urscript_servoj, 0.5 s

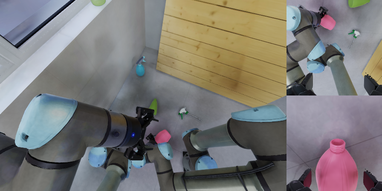R joints 18 -81 -138 -80 77 -201, 120 -55 67, 36 -37 -86, 72 69 0, 87. L joints -104 -50 -90 -117 59 87, 109 2 549, 9 -55 -83, 96 -17 22, 87. Camera 59 15 965, 41 7 -91, 9 -99 -4
servoj([0.3186, -1.4052, -2.4102, -1.3984, 1.3520, -3.5159]) # right
rq_move(2) # right
servoj([-1.8069, -0.8712, -1.5647, -2.0345, 1.0319, 1.5176]) # left
rq_move(2) # left

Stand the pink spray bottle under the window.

servoj([0.2982, -1.4378, -2.4739, -1.2996, 1.3413, -3.5354]) # right
rq_move(0) # right
rq_move(1) # left
